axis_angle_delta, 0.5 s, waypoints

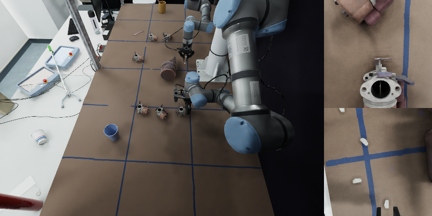R 222 -91 45, 0 0 -100, 99 -15 0, 21. L 231 436 48, 0 0 -100, 1 -100 0, 88. Camera 364 1093 1017, 3 -56 -83, -100 -4 -1

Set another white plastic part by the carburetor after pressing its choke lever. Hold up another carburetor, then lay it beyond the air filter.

right position: 0.0 -0.1 -2.5; rotation: -0.95 -0.10 -0.31 0.1; gripper: 2.1
left position: -0.1 -0.2 -2.8; rotation: -0.97 -0.07 -0.23 0.2; gripper: 8.9
